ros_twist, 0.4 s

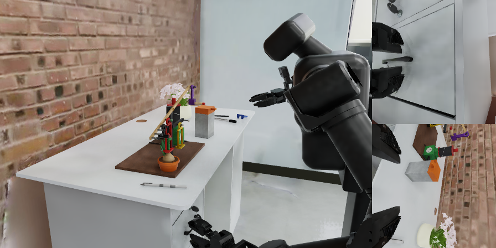R 264 -448 139, 90 35 -26, 37 -93 0, 82. L 338 144 -180, 86 -49 -14, 12 -6 99, 27. Camera 55 958 423, 34 -90 -27, -94 -35 0

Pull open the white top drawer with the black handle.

right_twist: {linear: {x: 0.000, y: 0.000, z: 0.000}, angular: {x: 0.00, y: 0.00, z: 0.00}}
right_gripper: {position: 0.082}
left_twist: {linear: {x: 0.010, y: -0.006, z: -0.001}, angular: {x: 0.00, y: 0.00, z: 0.00}}
left_gripper: {position: 0.000}
